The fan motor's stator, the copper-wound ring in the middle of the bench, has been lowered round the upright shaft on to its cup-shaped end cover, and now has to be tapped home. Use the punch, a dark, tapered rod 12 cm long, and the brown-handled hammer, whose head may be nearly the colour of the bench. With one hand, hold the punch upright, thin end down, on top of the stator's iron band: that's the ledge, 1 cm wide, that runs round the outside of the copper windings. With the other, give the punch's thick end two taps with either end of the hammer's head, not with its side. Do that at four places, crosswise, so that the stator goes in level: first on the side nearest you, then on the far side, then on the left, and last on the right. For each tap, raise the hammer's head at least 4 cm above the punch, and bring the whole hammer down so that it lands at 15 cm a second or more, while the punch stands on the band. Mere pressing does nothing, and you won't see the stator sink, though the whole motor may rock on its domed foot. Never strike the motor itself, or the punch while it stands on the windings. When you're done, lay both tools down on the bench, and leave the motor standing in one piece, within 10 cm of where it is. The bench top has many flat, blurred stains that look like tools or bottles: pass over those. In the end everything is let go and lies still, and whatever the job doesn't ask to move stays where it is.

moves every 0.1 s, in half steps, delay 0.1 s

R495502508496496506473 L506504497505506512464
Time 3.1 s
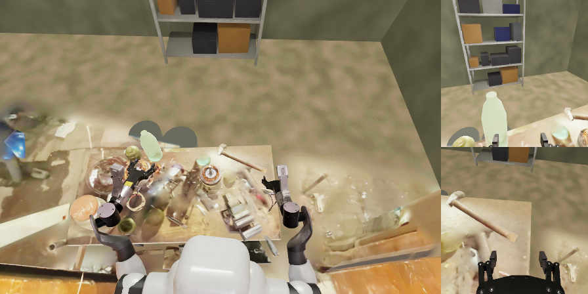C561 R559769359493557582599498510071e576763236 L417739364528526592596500471070e421765240

R489506515491492513473 L512508495510510527464
R488506527486490521483 L523518490514520547476
R485508533484486527500 L531522485519530562494
R491504533486490523500e544480554 L536530479517538566500
R498504526489494515500 L536534479513540565500
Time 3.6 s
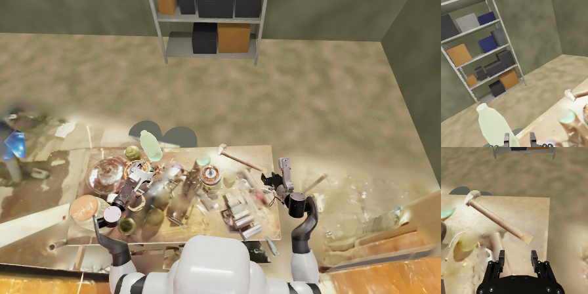C561 R554771364474563573597518519044e578762244 L422741362535525590581540458035e414762234

R494506524487494515500 L534534479511544563500
R486508525484494521500 L534532477509548561500
R492508529484494521500 L532532475505550559500
R486510529482496525500 L534532473503554558500
R488510529480500526500 L532532473501558554500
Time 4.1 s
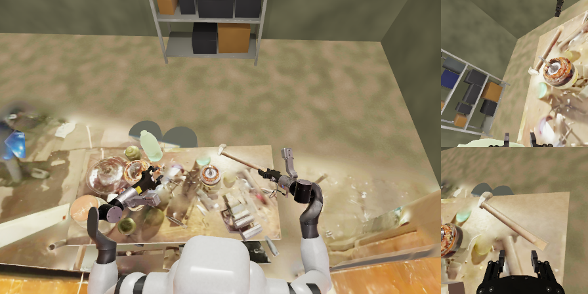C561 R550773370456566562589540521044e587756255 L432749355553542574523576440035e395750233

R486510529478500526500e522470548 L531530470498558552500
R488510527478504524500e514474543 L529530470496560548500
R490510525478508520500 L531528468496564546500e422392570
R484510521478510520500 L527530470496564544500e433384579
R478506520480510522500e489492533 L521534466494566544500
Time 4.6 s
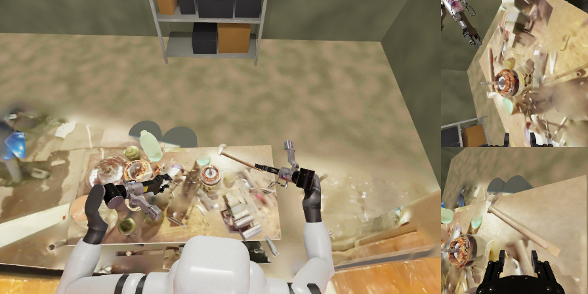C561 R545776376443565550578563507044e589751266 L442757346561569538454571446035e378732248

R480506518478512520500e496488528 L519528469495564538500
R487510517479514516500 L522516478497560530500e513488581
R482508519477518516500 L524514480500554524500e504462571
R479510516473522516500e500486522 L518514481500548524500
R476510518473526516500e500488520 L510516479500546524500
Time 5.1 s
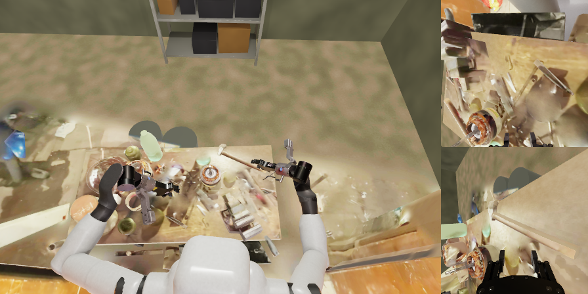C561 R540778380438564545564575482044e586749273 L447765337549587503414548481035e376721268

R483514515471528512500 L510516481500548524500
R475510514469528511500 L510520477502554528500
R471508516469530511500 L512520475503562530500
R473508516471532510500 L512522471503568530500
R471508514471532508500 L510524471503570532500
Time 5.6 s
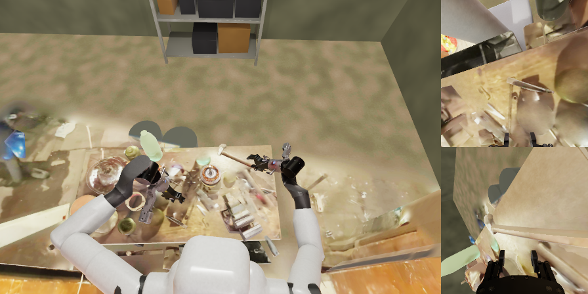C561 R535781384443570544545571445044e581749278 L450771330523596485408526528035e380705284

R473506514473532508500 L508518477504554526500
R473504516473534506500 L505510484502538518500
R475506514472534504500 L501506490501528512500e549368538
R471504516474534504500 L490502495501524512500e546396528
R473506514476534502500 L489510487504542522500
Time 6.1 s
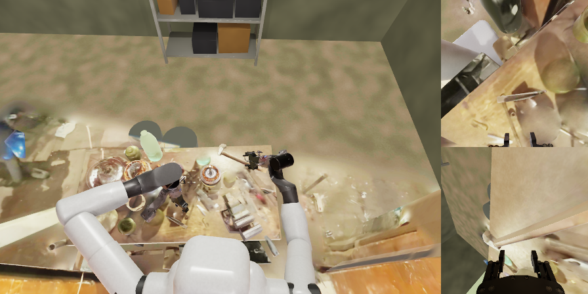C561 R530784388454579541518554418044e571748284 L453776324500598482422511562035e392685297

R473506512476532502500 L498522476504564528500
R475506512478530502500 L503526466501574532500e616428548
R475504514478530500500 L499526468501574532500
R475506512476532500500e479466536 L499526468497574530500
R473504514476534498500e481460541 L499526468496574528500e612474524
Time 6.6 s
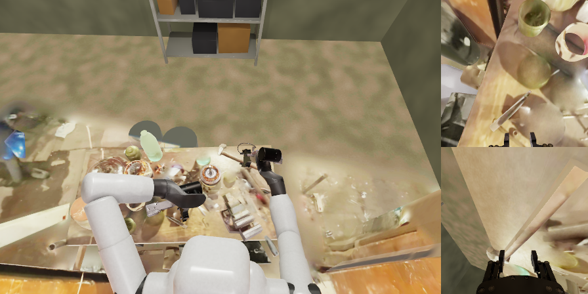C561 R525786391465587535490533406044e561744291 L453782318469595495470495595035e415669307

R481506516476536494500 L499524470494574524500e601484517
R475504516476536496500 L496524472490574523500
R477504512480530496500 L496522474488564519500
R481502510484524497500e473450532 L496520474487556515500e575486496
R487502509490516497500e486460525 L495514484489540509500e555484493
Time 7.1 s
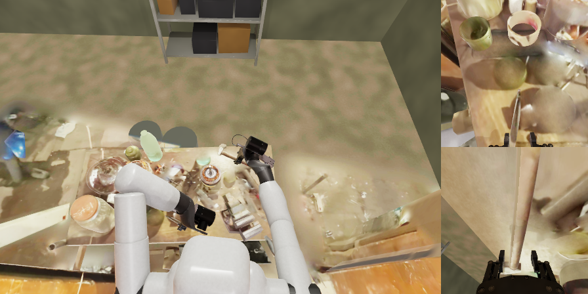C561 R520788394477594525460514409044e553734301 L453788312455588515534502594035e437666311

R497500508494510496500 L493506493493526507500
R496500502496506500500 L496502498498512504500
R496498500
hold
hold
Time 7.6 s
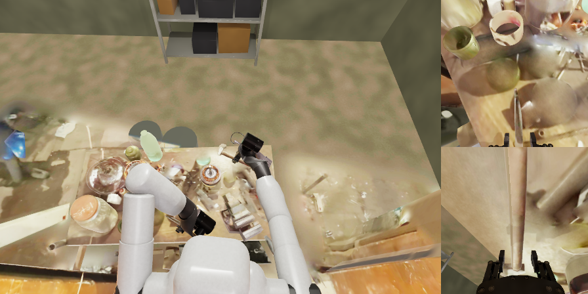C561 R519789395480595522454511412044e551728304 L452790311454587519549507587035e445665310

R500514502 L498512500
R500528504 L498524500
R500532502 L496528498
R500528502 L496526498500496500500e485538515
R500520502 L498518500e481532512
R498514502 L502514496
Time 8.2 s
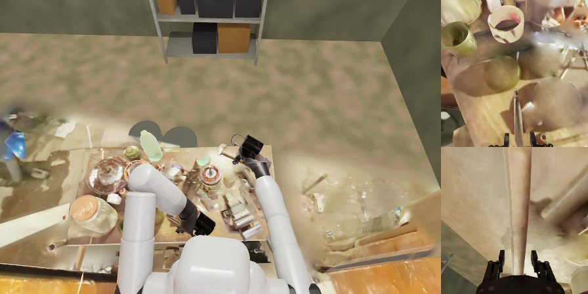C561 R519795396480595523454511412044e549728304 L451795311453586519548507587035e444670313

R498504502 L502506498
hold
hold
hold
R498502500500498500460 L500504502500500500465
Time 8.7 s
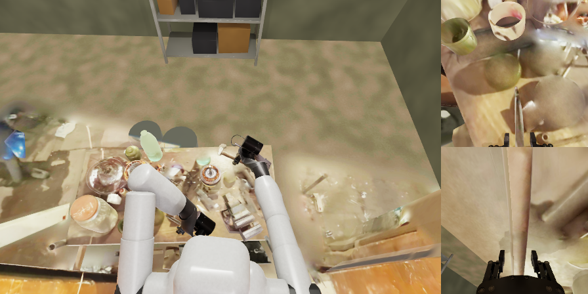C561 R519796396480595522454511412044e549728304 L452796310454587518548507588035e443672314

R498504500500498500460 L500508500500500500465
R498504500500500500469 L500506500500500500479
R500506500500500500475 L500506500498500500487
R500506500500500500475 L500506500498500500487
R500504498500500500475 L500506500500500498487e492510503
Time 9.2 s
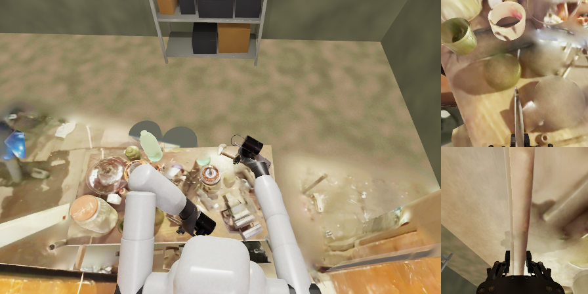C561 R519796396479595523455511412025e549727304 L452796311453586518547507588014e443673314

R500492498 L500494498e488498499
R500478498 L502480498
R495460512514488497490 L515458511501492486490
R488448523526474496490 L528444524506482472490
R483438517538464499490 L539428537508474458490
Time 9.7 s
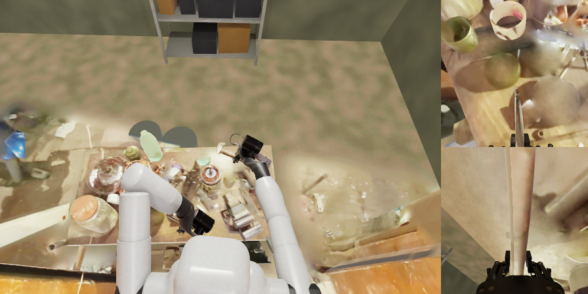C561 R518791397478594526460516410025e551730302 L454791312459590517544503590014e436668311

R481426512546460500490 L551418542508472449490
R482424498550460502490 L550416548507472446490
R479422488552462506490 L548424546505476444490
R484424475553466511490 L544432550503476442490
R487422467553468511490 L542438548501478442490
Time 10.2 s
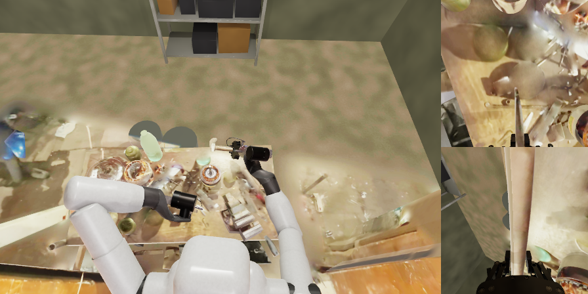C561 R512772398461575553491555417025e563744291 L466772322501599515519485597014e407659298

R488422455553470511490 L538446553501478444490e390566447
R488420449555472513490e515556413 L537452555499478444490e402586454
R489420443555472513490e499554412 L539460556497478440490
R485420441555474517490 L535466561499480440490
R485416441555472515490 L531470567501480442490
